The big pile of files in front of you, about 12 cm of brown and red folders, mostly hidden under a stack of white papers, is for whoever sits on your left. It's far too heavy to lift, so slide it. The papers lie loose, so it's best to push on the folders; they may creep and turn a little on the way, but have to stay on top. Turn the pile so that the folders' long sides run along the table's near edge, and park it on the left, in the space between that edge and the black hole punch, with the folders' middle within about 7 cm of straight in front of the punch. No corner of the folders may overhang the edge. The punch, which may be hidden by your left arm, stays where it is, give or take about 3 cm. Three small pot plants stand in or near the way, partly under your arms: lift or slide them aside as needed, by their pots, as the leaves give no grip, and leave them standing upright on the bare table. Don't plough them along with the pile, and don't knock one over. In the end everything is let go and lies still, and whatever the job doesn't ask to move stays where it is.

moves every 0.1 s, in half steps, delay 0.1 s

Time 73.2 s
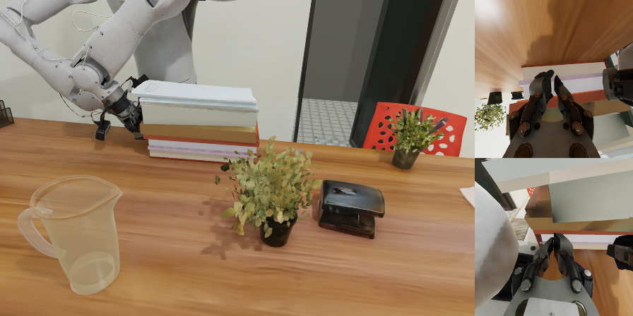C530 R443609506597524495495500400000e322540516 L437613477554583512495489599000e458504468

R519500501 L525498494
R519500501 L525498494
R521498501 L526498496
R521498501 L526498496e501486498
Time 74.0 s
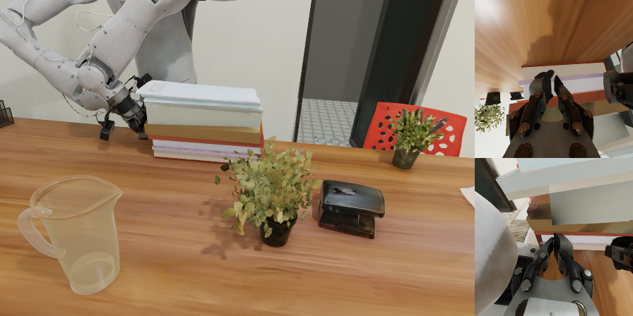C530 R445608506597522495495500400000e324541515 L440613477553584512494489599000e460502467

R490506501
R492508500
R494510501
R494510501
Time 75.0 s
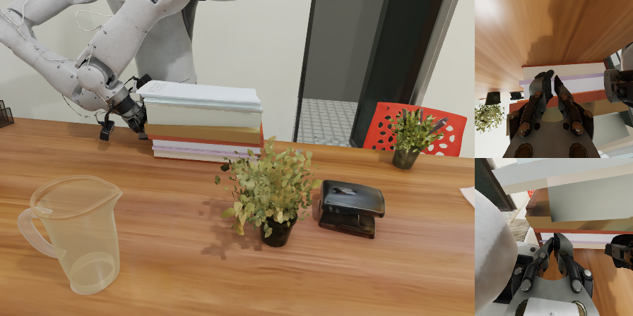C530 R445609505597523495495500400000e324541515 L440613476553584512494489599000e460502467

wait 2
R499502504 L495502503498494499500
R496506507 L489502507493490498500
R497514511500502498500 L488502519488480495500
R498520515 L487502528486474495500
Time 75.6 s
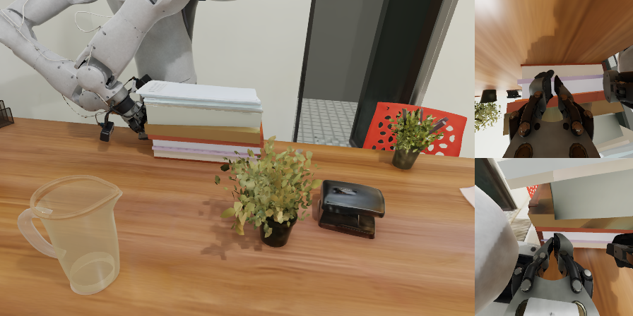C530 R444610506597523495495500400000e324541515 L440613477555583513488493599000e459503468

R503520520 L489502530486472495500
R511516518501500498500 L493500529486472495500
R513508511 L499498521488478495500
R514504507 L503498514489482497500
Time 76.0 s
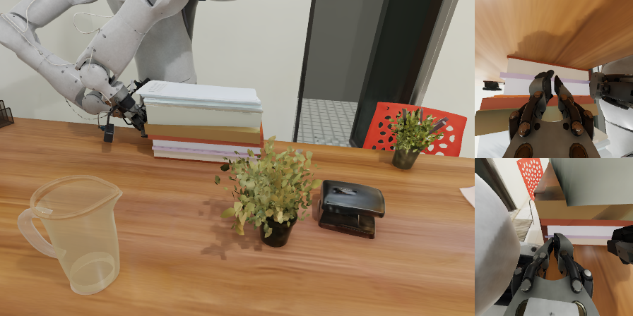C530 R445613510597522495495500400000e325544516 L440613482557581515467505594000e457503469

R513500501 L501500506494490500500
R510498498 L502500501
R507496494 L506498499
R507494494 L508498498
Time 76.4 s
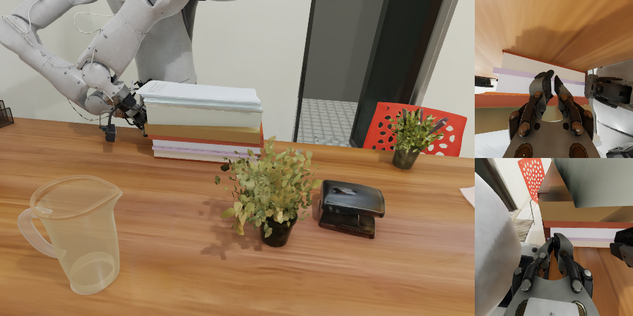C530 R446614511597522495495500400000e326545516 L440613484557581515462509592000e458503468

R509494494 L510498498
R509494494 L514498497
R509494494 L516498496
R509492494 L517498496
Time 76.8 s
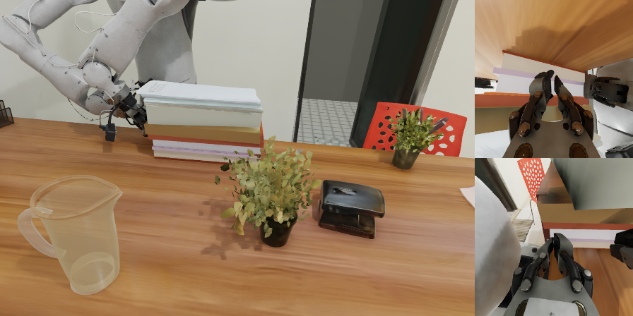C530 R447614510597522495495501400000e327545516 L440613484555582515462508592000e459503468

R511492493 L519498495
R513492493 L521500495
R515492492 L521500493
R515492492 L521500493
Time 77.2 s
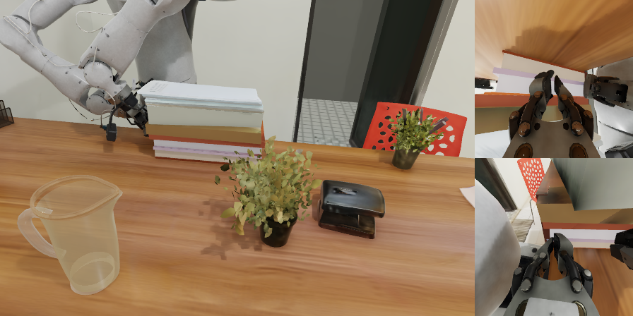C530 R448614510597523495495501400000e327545516 L441613484555582516462508592000e459502468

R516492492 L523500492
R516492492 L525500492
R518492491 L527500491
R518492491 L527500491
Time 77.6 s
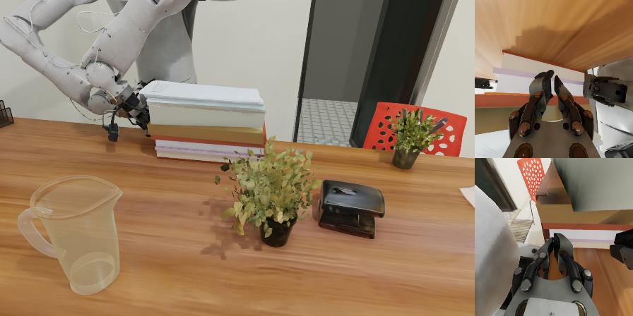C530 R450613510597523496495501400000e328546515 L442613483555582516462508592000e460502467

R518492491 L527500491
R518492491 L527500491
R518492491 L527500491
R518492491 L527500491499502496500
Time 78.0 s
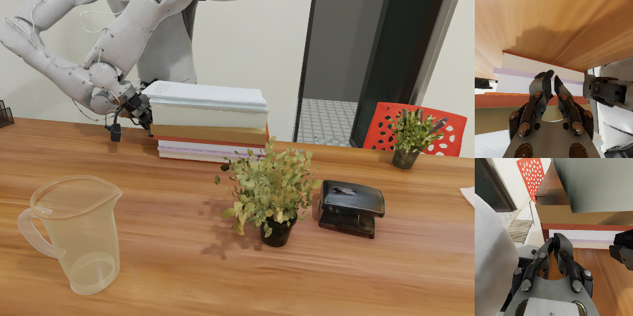C530 R452613509597523496495501400000e330547514 L445613483555582516462507592000e462501466

R518494491 L527500491
R518494491 L527500491
R518492491 L527500491
R517492494 L527500491
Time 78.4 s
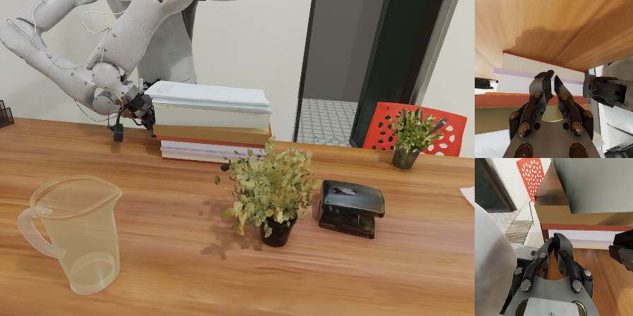C530 R454613509597523495495501400000e331548513 L447613483555582516463507593000e463500466

R519492493 L527500491
R519492493 L529500491
R518494491 L528500489
R516494492 L526500489
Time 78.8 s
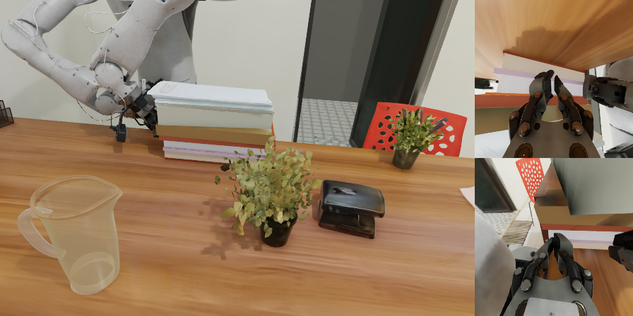C530 R457613509597523495495501400000e333548513 L449613482555582516463507593000e465500465

R517492494 L527500491
R519492493 L527500491
R519492493 L529500491
R519492493 L529500491
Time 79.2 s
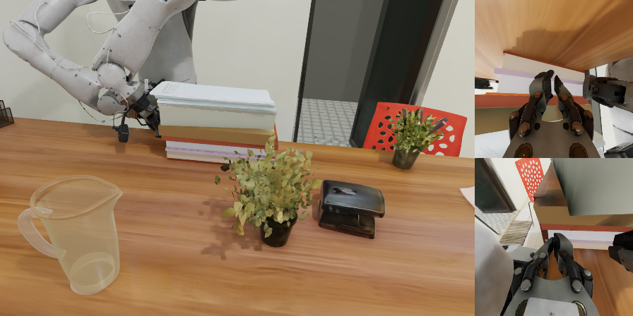C530 R459613508597523495495501400000e334549512 L451613482555582516463507593000e466499464

R519492493 L529500491
R519494493 L529500491
R517494494 L527500491
R517494494 L527500491
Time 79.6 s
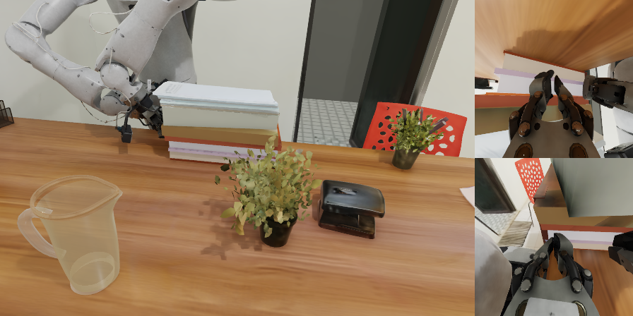C530 R461613508597522495495500400000e336550512 L453613481555582516463507593000e467499464

R517492494 L527500491
R519492493 L529500491
R519492493 L529500491
R519492493 L529500491
